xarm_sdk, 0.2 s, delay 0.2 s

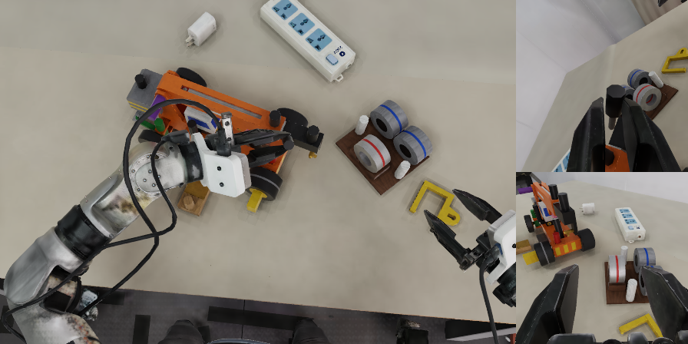R 305 -216 161, 68 71 -20, 72 -69 0, 46. L 343 6 208, 43 -89 -17, -72 -22 -66, 12. Camera 60 -6 935, 32 5 -95, 15 -99 0
right.set_servo_cartesian([305.5, -215.7, 160.9, -178.8, -78.4, 45.0])
right.set_gripper_position(474)
left.set_servo_cartesian([343.5, 5.9, 207.6, -104.5, -47.3, -143.3])
left.set_gripper_position(124)

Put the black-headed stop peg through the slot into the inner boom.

right.set_servo_cartesian([305.6, -215.8, 160.8, -178.7, -78.4, 44.9])
right.set_gripper_position(484)
left.set_servo_cartesian([385.8, 75.9, 233.1, -100.7, -66.9, -122.4])
left.set_gripper_position(0)
